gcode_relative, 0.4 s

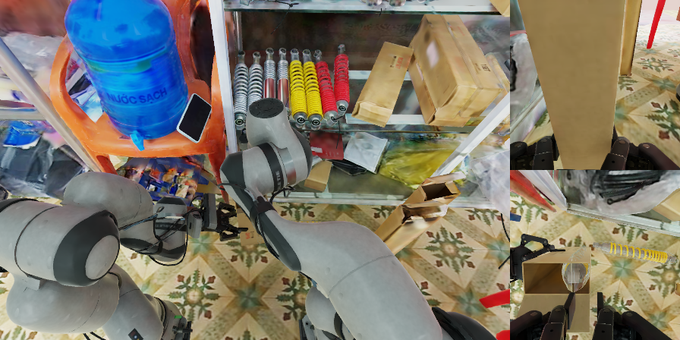R 305 -77 398, 3 -3 -100, 14 -99 4, 29. L 306 0 173, 12 -90 -41, -99 -13 -1, 53. Camera -119 -43 1143, 56 0 -83, -1 -100 -1

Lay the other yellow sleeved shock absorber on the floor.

T1 G91 G1 X0.0 Y4.1 Z0.2 A0.2 B0.0 C-0.5 S29.0
T2 G91 G1 X0.0 Y0.0 Z0.0 A0.0 B0.0 C0.0 S12.3
